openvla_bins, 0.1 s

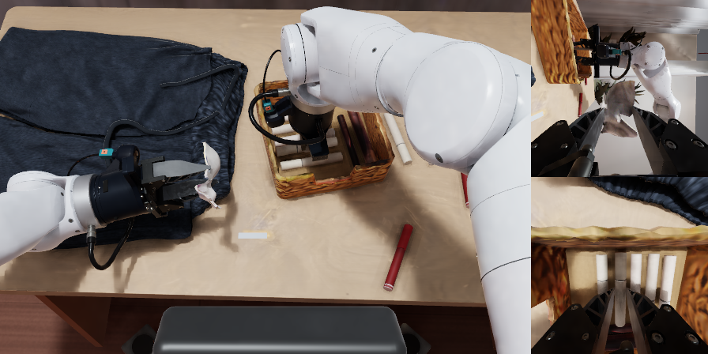R 69 -55 970, -1 42 91, -19 -89 41, 14. L -80 4 794, 98 -19 -6, -14 -46 -87, 38. Camera 851, -1 -48 -88

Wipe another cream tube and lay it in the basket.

128 128 128 128 128 128 0 128 128 128 128 128 128 0
